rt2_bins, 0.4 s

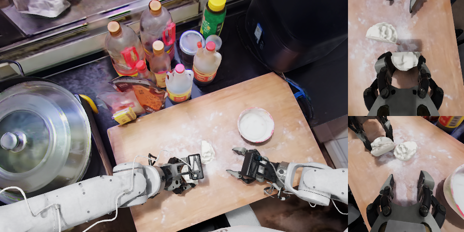R 228 -177 26, 56 66 -50, 76 -65 0, 65. L 241 -35 22, -13 -67 -73, -98 19 -1, 62. Camera 243 18 860, 22 -9 -97, -37 -93 0

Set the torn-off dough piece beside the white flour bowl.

0 135 136 143 126 129 143 64 127 128 128 127 128 128 77
